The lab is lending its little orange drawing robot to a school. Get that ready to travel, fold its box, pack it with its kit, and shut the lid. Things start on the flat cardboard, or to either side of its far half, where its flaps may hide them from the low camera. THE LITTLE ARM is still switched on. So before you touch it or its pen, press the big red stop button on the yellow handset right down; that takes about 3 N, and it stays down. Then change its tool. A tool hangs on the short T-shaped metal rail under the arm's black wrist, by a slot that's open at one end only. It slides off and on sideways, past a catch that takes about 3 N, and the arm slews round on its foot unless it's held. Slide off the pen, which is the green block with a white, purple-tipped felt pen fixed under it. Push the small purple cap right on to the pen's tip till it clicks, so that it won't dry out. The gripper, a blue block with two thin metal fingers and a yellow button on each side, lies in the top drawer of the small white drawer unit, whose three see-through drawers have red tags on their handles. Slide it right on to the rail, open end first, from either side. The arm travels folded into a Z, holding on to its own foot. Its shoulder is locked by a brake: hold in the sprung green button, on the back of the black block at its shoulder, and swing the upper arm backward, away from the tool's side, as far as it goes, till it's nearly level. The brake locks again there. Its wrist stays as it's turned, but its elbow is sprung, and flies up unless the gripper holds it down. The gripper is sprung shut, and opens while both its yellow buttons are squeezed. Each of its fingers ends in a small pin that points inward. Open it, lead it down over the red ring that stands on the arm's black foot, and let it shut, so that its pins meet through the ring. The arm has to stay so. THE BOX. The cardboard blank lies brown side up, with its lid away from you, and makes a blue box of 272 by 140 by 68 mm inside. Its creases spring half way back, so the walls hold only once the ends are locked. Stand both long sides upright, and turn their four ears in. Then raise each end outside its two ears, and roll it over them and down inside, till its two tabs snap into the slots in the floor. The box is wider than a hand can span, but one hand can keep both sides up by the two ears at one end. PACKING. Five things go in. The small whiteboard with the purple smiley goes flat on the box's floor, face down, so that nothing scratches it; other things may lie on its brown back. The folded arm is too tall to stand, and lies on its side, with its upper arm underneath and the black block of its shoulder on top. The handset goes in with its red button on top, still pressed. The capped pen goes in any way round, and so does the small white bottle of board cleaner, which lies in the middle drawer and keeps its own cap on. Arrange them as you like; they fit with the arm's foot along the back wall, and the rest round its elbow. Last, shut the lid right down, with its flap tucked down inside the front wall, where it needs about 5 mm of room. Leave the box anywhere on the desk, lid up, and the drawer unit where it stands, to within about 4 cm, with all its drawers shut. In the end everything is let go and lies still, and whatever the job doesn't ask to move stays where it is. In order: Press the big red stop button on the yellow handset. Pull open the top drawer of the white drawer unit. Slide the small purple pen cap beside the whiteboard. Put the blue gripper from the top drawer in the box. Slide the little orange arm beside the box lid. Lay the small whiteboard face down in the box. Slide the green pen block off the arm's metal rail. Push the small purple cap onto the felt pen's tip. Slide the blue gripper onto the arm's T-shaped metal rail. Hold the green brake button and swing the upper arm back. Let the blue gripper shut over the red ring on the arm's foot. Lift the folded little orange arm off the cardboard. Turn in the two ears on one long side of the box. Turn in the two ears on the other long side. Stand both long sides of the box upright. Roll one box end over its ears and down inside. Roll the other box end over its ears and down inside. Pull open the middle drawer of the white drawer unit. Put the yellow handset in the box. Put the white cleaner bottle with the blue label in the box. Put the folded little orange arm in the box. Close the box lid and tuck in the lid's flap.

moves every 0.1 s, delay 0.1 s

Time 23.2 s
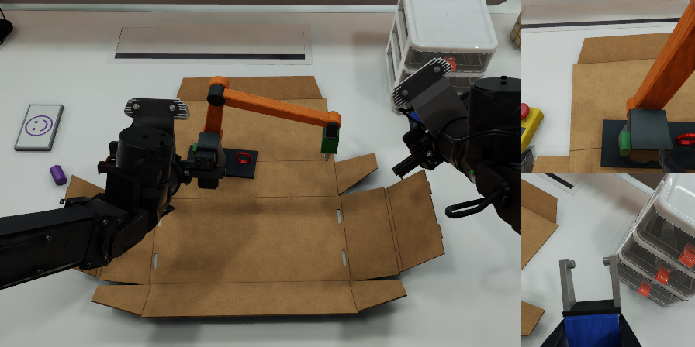C555 R557640373485555582578456544030 L467651371507550586600498493080

R467521465477465477490 L441510509475501503500
R466522464477463478490 L441510510475502502500
R466526463477462481490 L440514510474502502500
R466526461477461483490 L440517508474501502500
